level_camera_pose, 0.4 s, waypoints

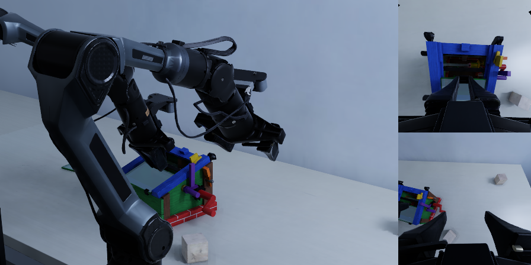R 93 370 1059, 37 74 56, 83 1 -56, 85. L -88 466 1250, 32 91 27, 67 -2 -74, 23. Camera 577, 0 31 95, 100 0 0
R523592515537574556583501444085 L478617562532591527567498426023

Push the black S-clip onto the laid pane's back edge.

L477618561530592526566500425000
